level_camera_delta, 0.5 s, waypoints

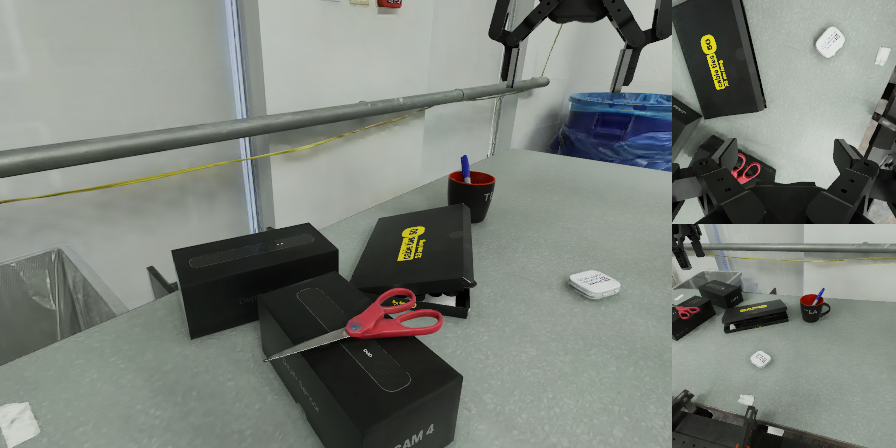R 222 34 416, -2 100 0, 89 2 -46, 85. Camera 322, 0 41 91, 100 1 0

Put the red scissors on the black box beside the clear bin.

R351666415499570499500
